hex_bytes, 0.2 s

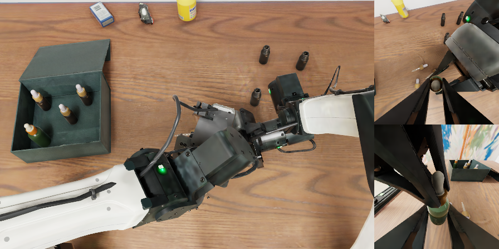R 22 614 239, -95 24 -17, -17 1 98, 32. L 20 572 237, 24 72 66, 94 1 -35, 22. Camera 711, -5 90 44, 100 5 0

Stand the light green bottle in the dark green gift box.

800800800800800800CA580A7F97F77F28087F0E58
